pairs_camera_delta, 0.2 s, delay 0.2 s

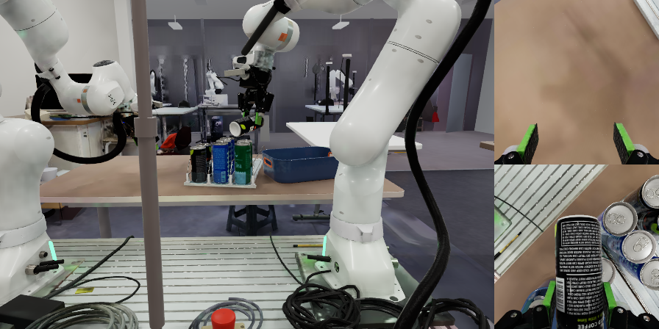R 15 -143 1039, -14 99 4, -71 -13 69, 53. L -377 -64 1190, 18 72 67, 84 24 -48, 84. Camera 320, -1 -97 -24

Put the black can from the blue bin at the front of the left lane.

R: position x=-96 y=+25 z=-60 rotation rx=+24.1 ry=-9.7 rz=-27.1 grip=-40
